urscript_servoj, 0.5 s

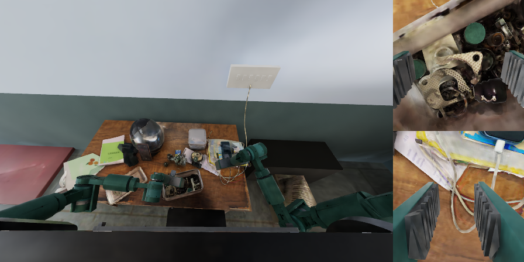R joints -91 100 80 -109 -13 94 9, 372 -174 158, 26 5 -96, 21 -98 0, 28. L joints 58 83 -8 -89 -19 84 -84, 298 134 98, 24 -8 -97, -21 -98 3, 72. Torso joints 33. Base. Camera 61 -1 904, 61 0 -79, 0 -100 0
servoj([-1.5903, 1.7518, 1.3932, -1.9030, -0.2227, 1.6400, 0.1626]) # right
rq_move(167) # right
servoj([1.0077, 1.4569, -0.1372, -1.5599, -0.3256, 1.4640, -1.4625]) # left
rq_move(25) # left
set_torso([0.033])
set_base([0.000, 0.000, 0.0000])

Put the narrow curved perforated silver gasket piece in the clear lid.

rq_move(169) # right
servoj([1.0323, 1.4724, -0.0971, -1.4115, -0.3056, 1.3288, -1.4624]) # left
rq_move(21) # left
set_base([0.000, 0.000, 0.0003])
